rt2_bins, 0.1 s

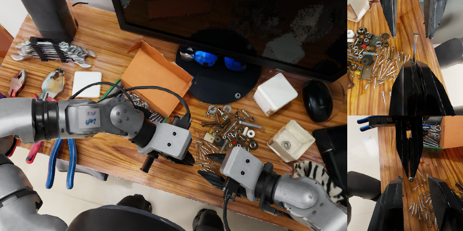R 193 -44 108, 13 85 -51, 98 -17 -5, 27. L 195 -11 83, -14 -81 -57, -99 15 3, 1. Camera 110 -4 669, 27 8 -96, 28 -96 0

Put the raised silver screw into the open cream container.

0 128 128 128 129 129 128 163 128 128 128 128 128 128 255
